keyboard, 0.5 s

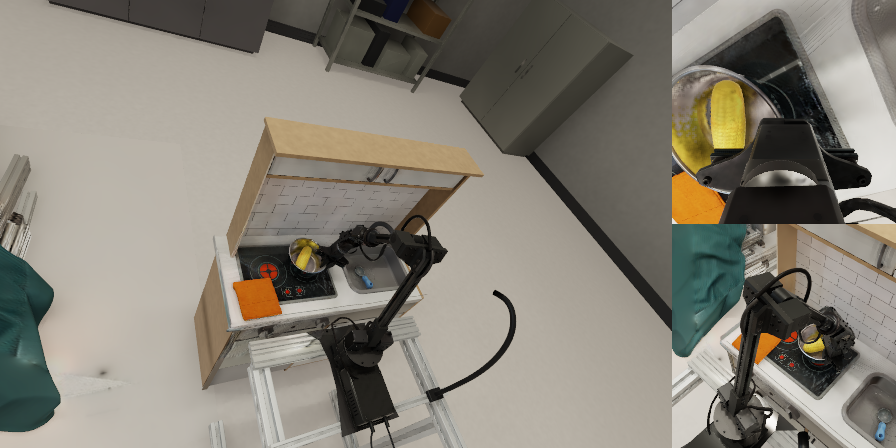R 327 808 628, -18 98 5, 97 18 -13, 7. Camera 916, 31 68 67, 91 -41 0

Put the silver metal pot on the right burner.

> d8 f9 w2 x7
